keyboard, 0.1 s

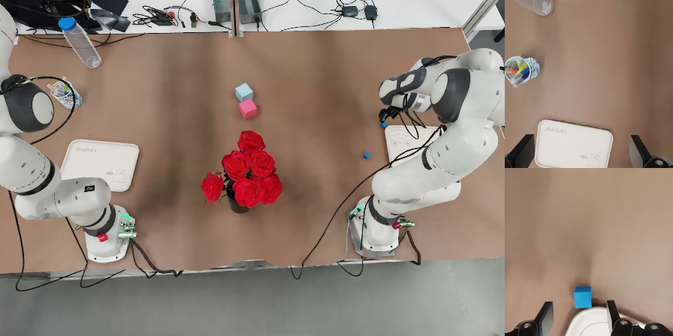R 613 1163 716, 0 100 0, 91 0 40, 54. L -574 741 829, -4 100 -3, 100 5 7, 89. Camera 1227, 1 93 38, 100 -1 0

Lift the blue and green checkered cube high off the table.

R> f7 s1
